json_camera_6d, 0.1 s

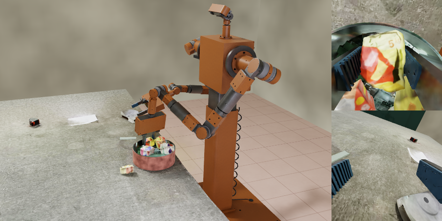R -183 -3 2265, -88 43 -20, -43 -55 72, 88. L -91 164 1920, -11 86 50, 84 -19 51, 47. Camera 888, 0 -94 -34
{"right": {"position": [-0.183, -0.003, 2.265], "rotation": [-0.199, -0.720, -0.664, -0.426, -0.547, 0.721], "gripper": 0.088}, "left": {"position": [-0.091, 0.164, 1.920], "rotation": [-0.536, -0.472, 0.700, 0.838, -0.192, 0.511], "gripper": 0.047}}

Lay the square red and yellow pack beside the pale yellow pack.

{"right": {"position": [-0.183, -0.003, 2.265], "rotation": [-0.198, -0.721, -0.664, -0.426, -0.547, 0.721], "gripper": 0.088}, "left": {"position": [-0.091, 0.164, 1.920], "rotation": [-0.536, -0.472, 0.700, 0.838, -0.192, 0.511], "gripper": 0.005}}
